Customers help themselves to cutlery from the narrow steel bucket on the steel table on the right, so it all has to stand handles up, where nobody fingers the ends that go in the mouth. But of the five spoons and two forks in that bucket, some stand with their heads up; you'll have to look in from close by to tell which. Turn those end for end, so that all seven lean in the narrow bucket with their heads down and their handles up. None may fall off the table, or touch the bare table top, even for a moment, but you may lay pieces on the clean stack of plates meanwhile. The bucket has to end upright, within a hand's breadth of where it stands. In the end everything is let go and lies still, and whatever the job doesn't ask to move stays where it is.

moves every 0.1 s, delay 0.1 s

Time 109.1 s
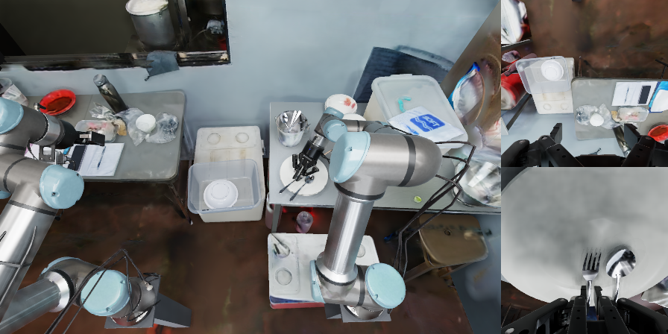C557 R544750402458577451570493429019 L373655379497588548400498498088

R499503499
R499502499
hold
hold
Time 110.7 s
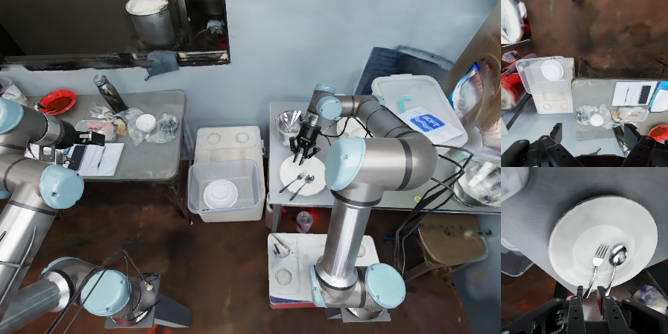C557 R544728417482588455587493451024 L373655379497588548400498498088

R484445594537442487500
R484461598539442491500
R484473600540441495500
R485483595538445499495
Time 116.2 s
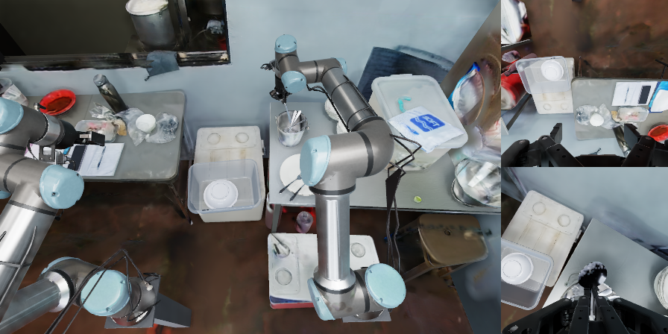C557 R532708481507598517589486544006 L373655379497588548400498498088

R498474499
R499484499
R499490499
R499493499
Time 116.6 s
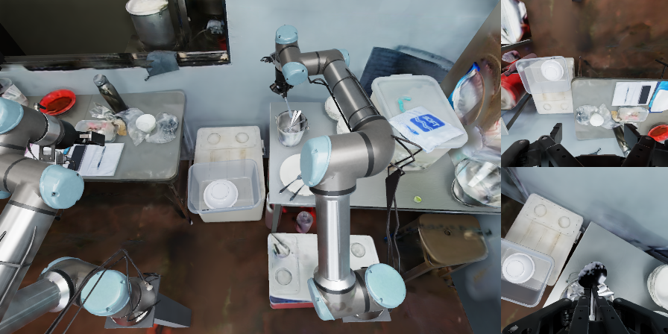C557 R532701481507598517589486544006 L373655379497588548400498498088

R499494499
R499495499
R499497499
hold
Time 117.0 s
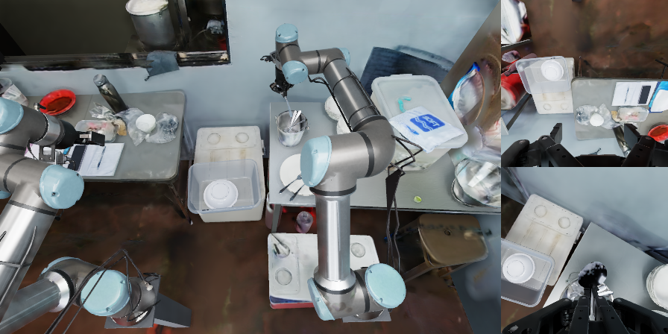C557 R532699481507598517589486544006 L373655379497588548400498498088

hold
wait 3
R501503495498503499494
R502505489496507498494
R505510473489517496494
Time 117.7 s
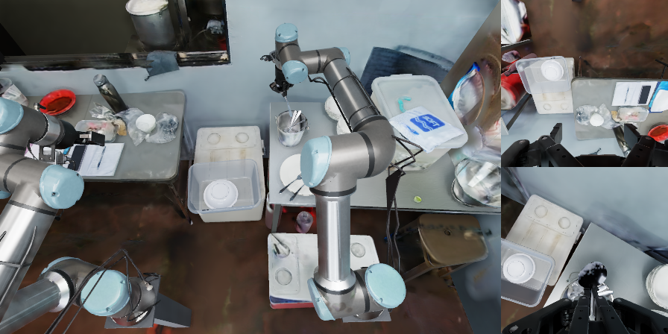C557 R532699480507598517589486543006 L373655379497588548400498498088

R508514459482526493494
R510520442474537492494
R512524430467545492494
R513528419463551495494
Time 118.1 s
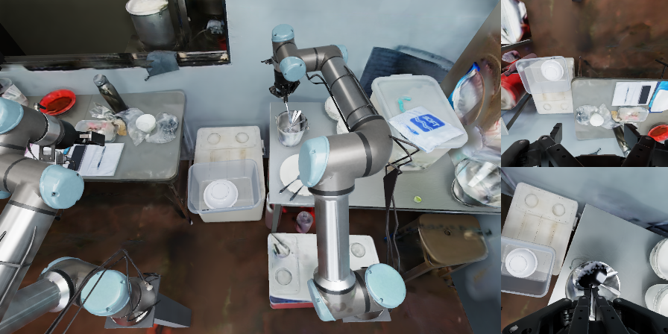C557 R533702471513599502595487527006 L373655379497588548400498498088

R513530413460555498494
R515538407461558504494
R514545402462560508494
R514555400467560513494
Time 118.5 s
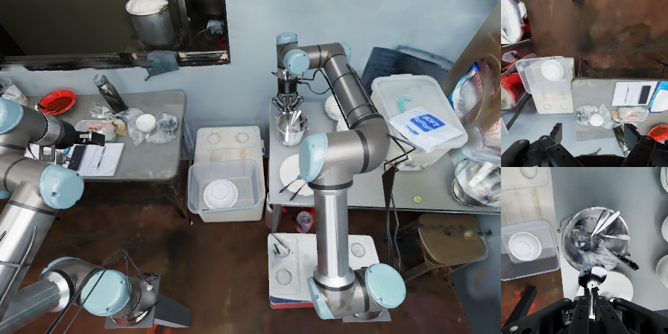C557 R536712448503593462598490481006 L373655379497588548400498498088

R513560400472559515494
R512568404478556517494
R511575409482553517494
R508575430488540514494
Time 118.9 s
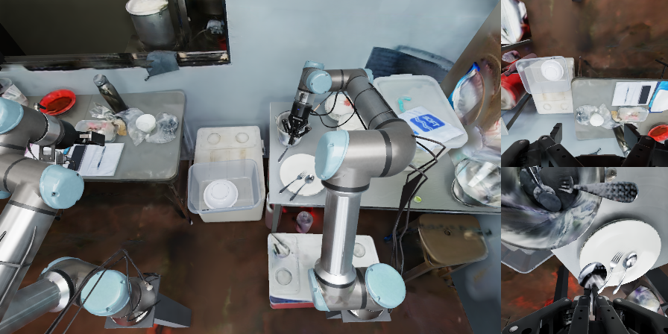C557 R538727425469581450579493440006 L373655379497588548400498498088

R505574450492529510494
R503561470496517506494
R502548484498509503495
R501535492499505502495
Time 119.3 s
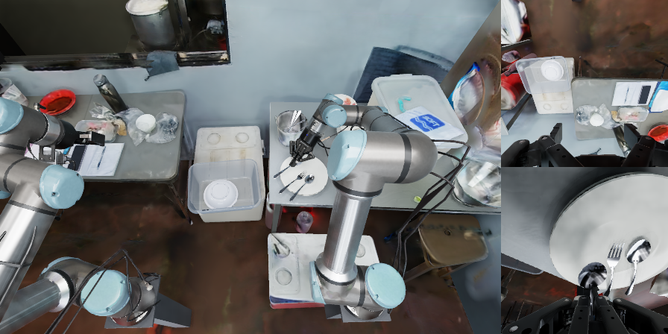C557 R539743413452575455564495423006 L373655379497588548400498498088

R501527496
R500519498499501501518
R500513499499501500518
R500508500499500500519
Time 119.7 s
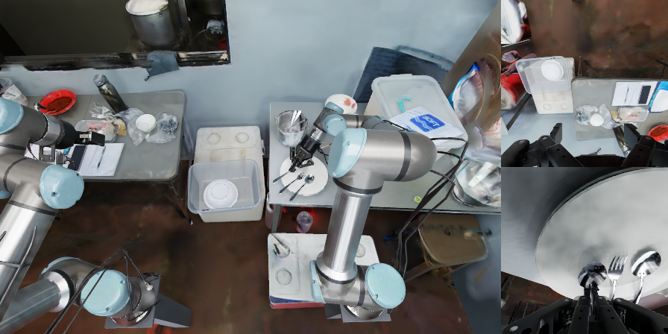C557 R539748412450574455563495422006 L373655379497588548400498498088

R500505500499500500519
R501503500500500500510
R501502500
hold
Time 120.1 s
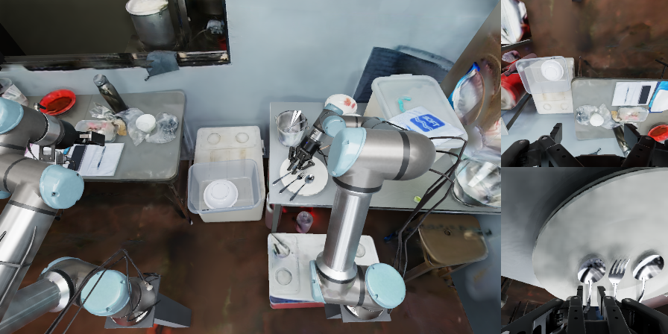C557 R539750412450574455563495422024 L373655379497588548400498498088

hold
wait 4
R501493502
R502486503
R503470504502500497500
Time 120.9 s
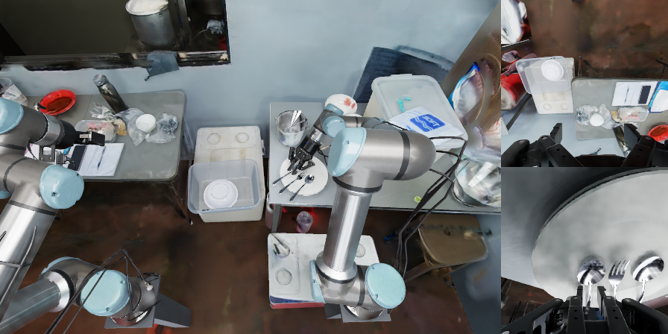C557 R539750412450574455563495422024 L373655379497588548400498498088

R503456506506501493500
R495460499514501484500
R486468492521501475500
R478479485527501468500
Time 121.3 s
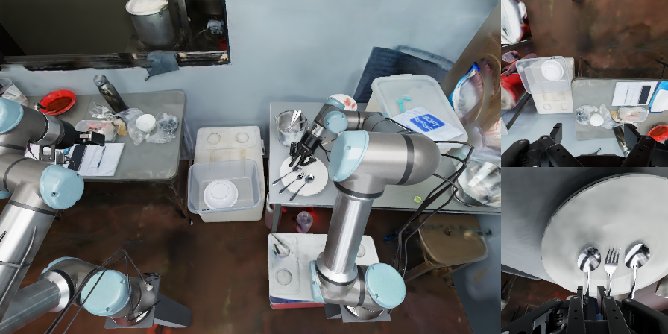C557 R540742413455579458562494422024 L373655379497588548400498498088

R473486480531501464500
R471490478534501462505
R469491477535501462505
R469491477536501462507
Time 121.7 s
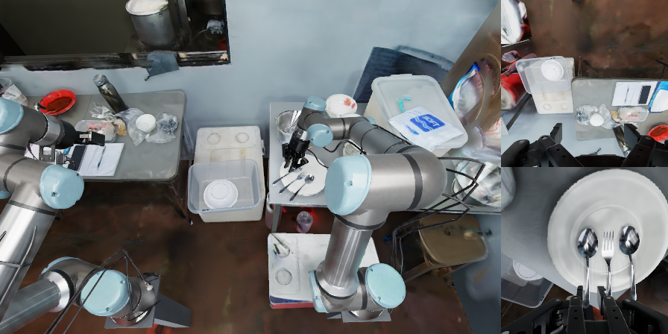C557 R533739408485597481560494420024 L373655379497588548400498498088

R468490477536501462507
R468490477536501462505
R468489477536500461500
R470489478534500464500
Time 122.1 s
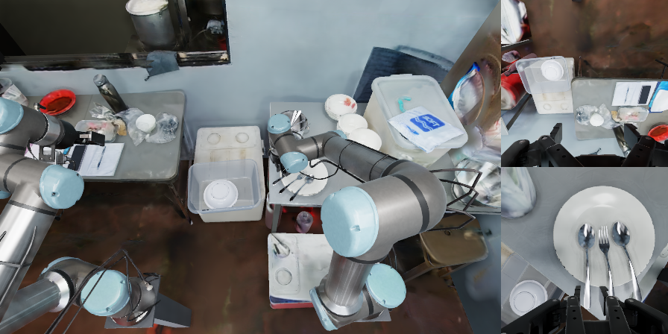C557 R527738403515599505558495419030 L373655379497588548400498498088

R471490479531499466500
R476491483525499473500
R481493487519499479500
R486494492513499487500
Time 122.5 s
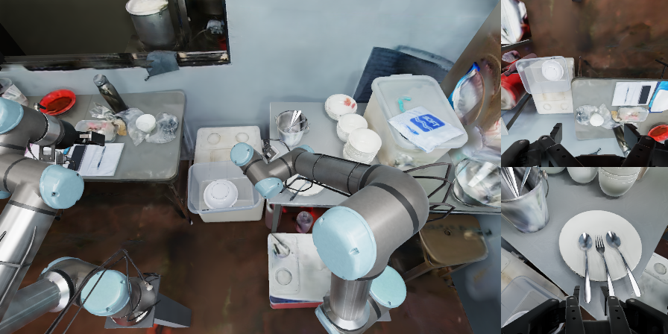C557 R520736398545584529557498418032 L373655379497588548400498498088

R491496496508499492500
R494497498504500496500
R497498499
R498499500
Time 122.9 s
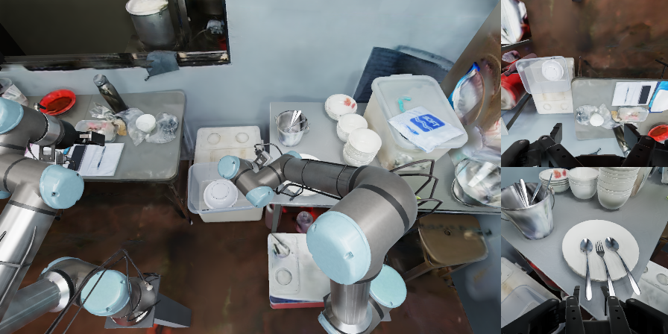C557 R518735397550579534558499418032 L373655379497588548400498498088

hold
hold
hold
hold
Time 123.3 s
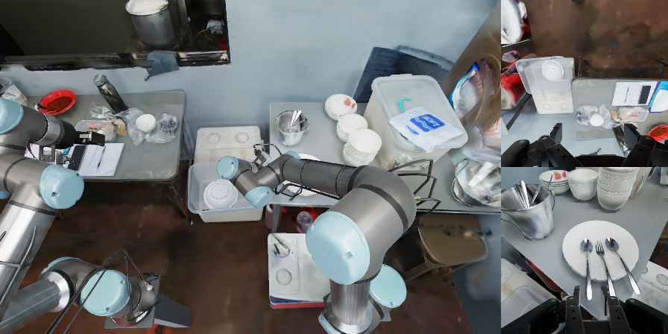C557 R518735397551579535557499418032 L373655379497588548400498498088

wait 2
R502506501500499500500
R505512502
R509524505500497500500
R514534507500497500500
R514535507500497500500
R513534507
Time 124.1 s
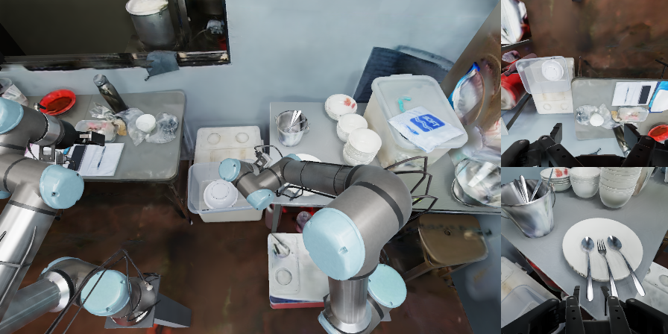C557 R520741398550579536559499420032 L373655379497588548400498498088

R511530506
R510526505
R508523505
R507520504
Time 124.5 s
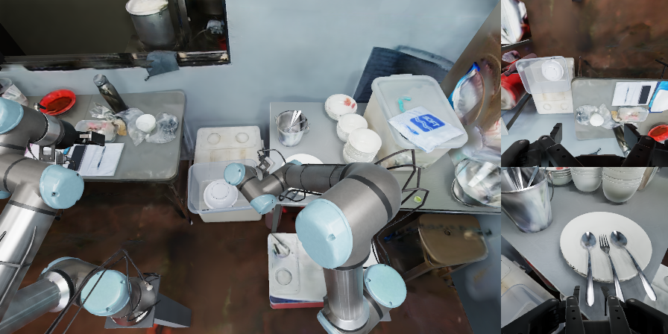C557 R522747399549579537560499420032 L373655379497588548400498498088

R505515503500500500467
R504511502500500500467
R503507501500500500467
R502504501
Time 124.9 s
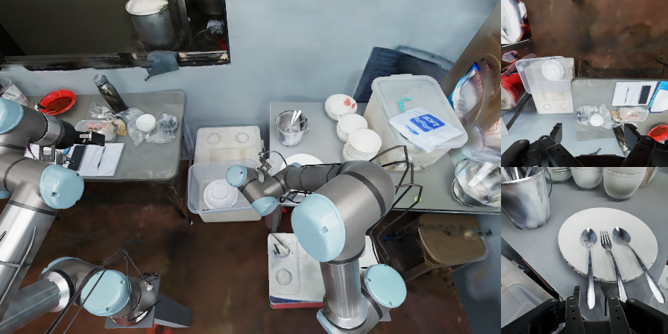C557 R523751400549579537560499420026 L373655379497588548400498498088

R502502500500500500480
R502502500500500500487
R502501499500500500487
R502501499500500500487
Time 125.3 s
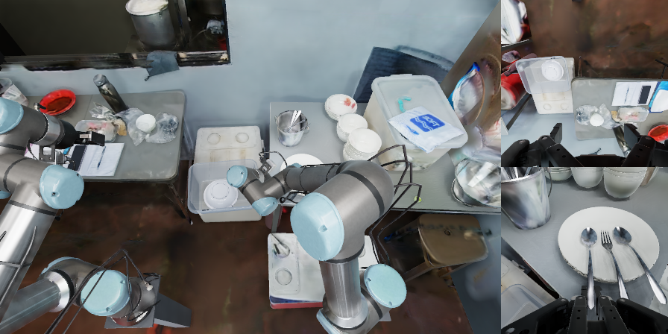C557 R523751400549579537560500420013 L373655379497588548400498498088

hold
hold
hold
R500493500
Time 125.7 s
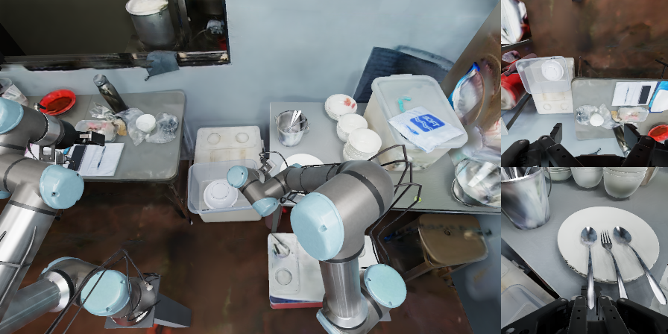C557 R523751400549579537560500420013 L373655379497588548400498498088

R500486500
R501467503498497501490
R502449506498493503490
R505427517493482507490
R508412526489471510490
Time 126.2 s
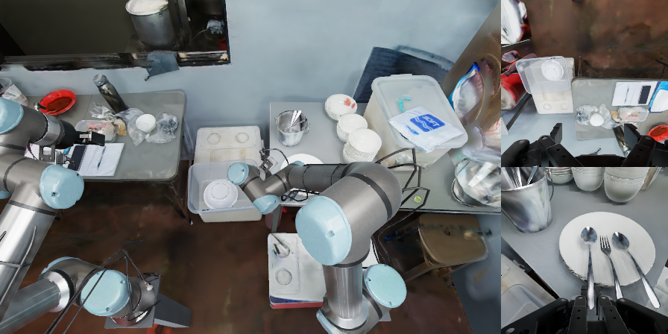C557 R524745401548580537562499422013 L373655379497588548400498498088

R512401533485462513490
R514394538482455514490
R516391542479450513490
R517390545476447512490
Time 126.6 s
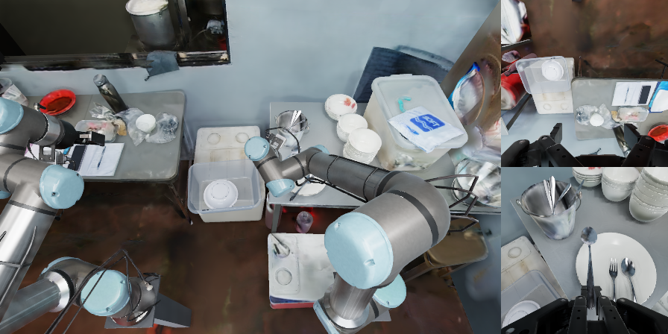C557 R526724408529588537582498442013 L373655379497588548400498498088

R520399550473443509490
R523409553471440507490
R526429557469438503490
R528446560468437499490
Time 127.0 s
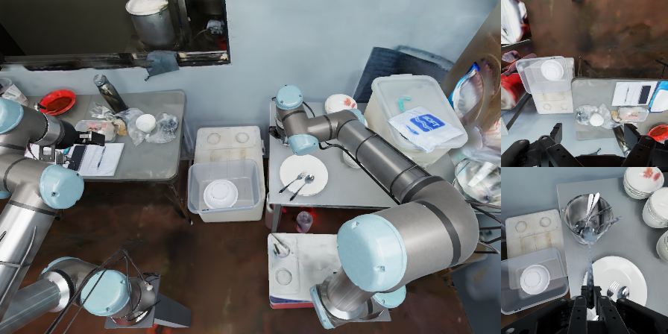C557 R532698422505598521600497492013 L373655379497588548400498498088

R530463562468437494490
R531475564468437491490
R532482565470437486490
R533486566471436482490
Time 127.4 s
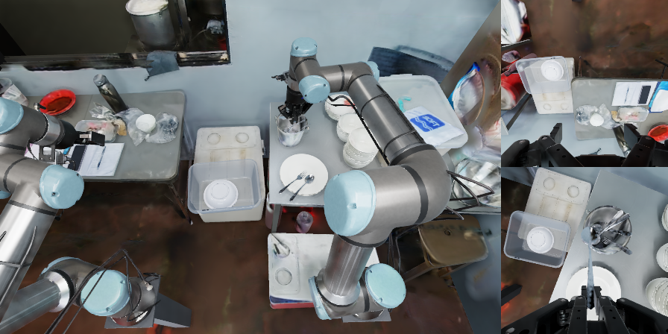C557 R538690435504600499592497538013 L373655379497588548400498498088

R533488567475436478490
R533489568477436474490
R529490563482440474490
R527490560486444474490
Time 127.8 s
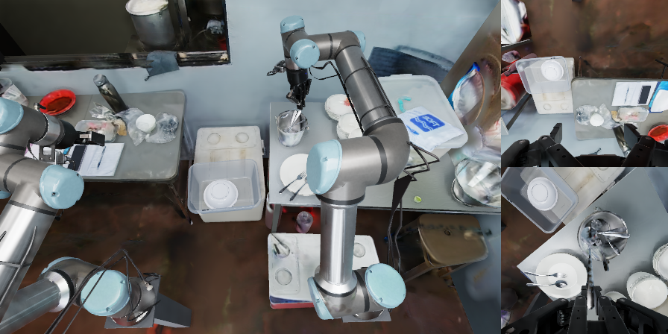C557 R547687451525595484559498580013 L373655379497588548400498498088

R521492548490456478490
R516493537494466483490
R510494524496478488490
R506496514498487493490
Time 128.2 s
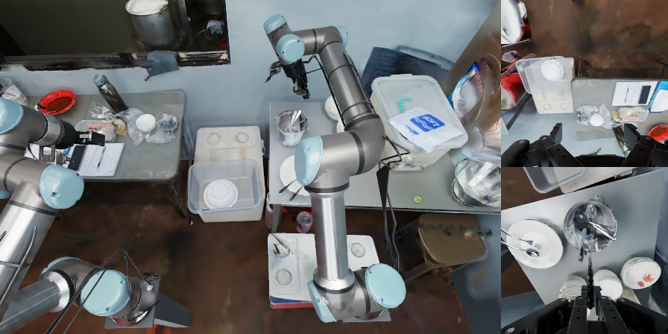C557 R554686464549587490521500598013 L373655379497588548400498498088

R502497508499493496490
R501498504500496498490
R500498502
R499498501
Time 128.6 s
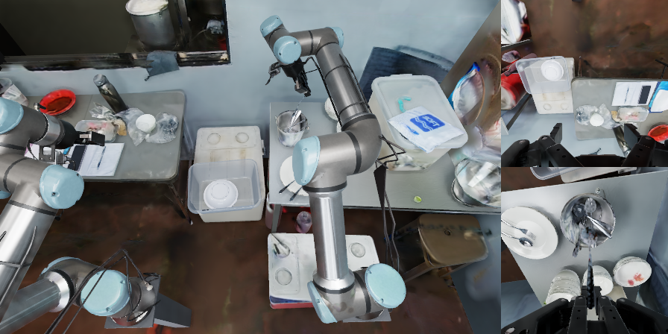C557 R555685466552585492515500599013 L373655379497588548400498498088

hold
hold
hold
hold
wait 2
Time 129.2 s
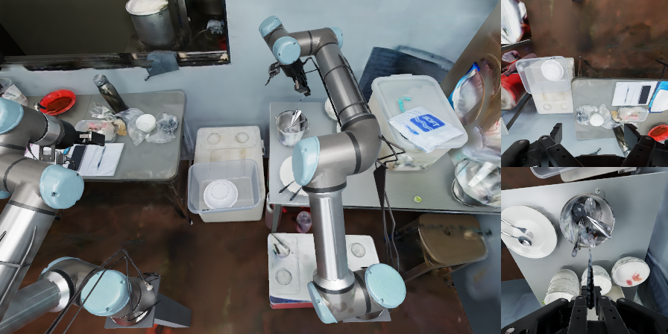C557 R554685466553585493514500599013 L373655379497588548400498498088

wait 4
R499507500499501499490
R497514500499501498490
R492529500499500496490
R487543501499500495490
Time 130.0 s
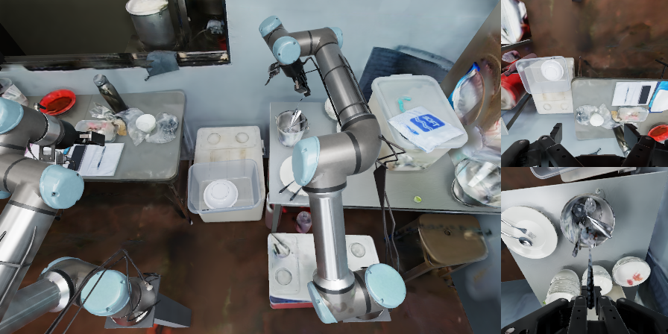C557 R554686466553584492515500599013 L373655379497588548400498498088

R484555502500500496490
R482561502
R482562503
R482561503
